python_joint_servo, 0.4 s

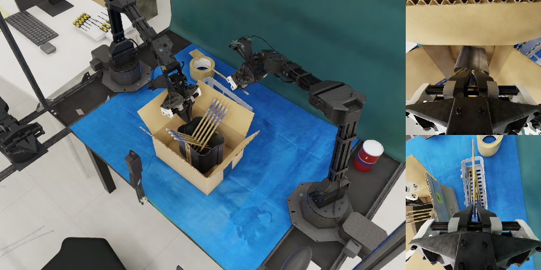R joints -23 12 4 16 50 -17, 151 -2 178, -3 46 -89, 97 -20 -14, 4. L joints -9 4 20 1 47 169, -65 50 143, -4 -33 -94, 100 2 -5, 0. Camera -617 -523 1074, 46 41 -79, 67 -74 0
right.servo_j([-0.396, 0.209, 0.077, 0.272, 0.874, -0.288])
right.gripper.move(0.004)
left.servo_j([-0.158, 0.078, 0.346, 0.011, 0.812, 2.951])
left.gripper.move(0.000)

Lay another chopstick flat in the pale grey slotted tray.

right.servo_j([-0.395, 0.235, 0.089, 0.263, 0.856, -0.281])
right.gripper.move(0.000)
left.servo_j([-0.155, 0.091, 0.342, 0.005, 0.826, 2.954])
